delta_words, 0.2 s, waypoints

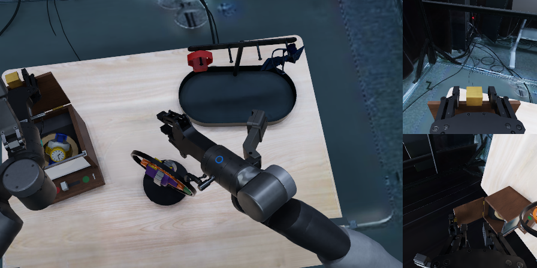R -68 835 285, -65 46 60, 16 86 -49, 25. L -370 841 378, -35 33 88, 93 1 37, 45. Camera 1121, 0 95 30, 100 0 0

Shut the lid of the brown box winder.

R right 0 tipaway 0 open 1 L right 1 down 1 tipaway 0 close 10
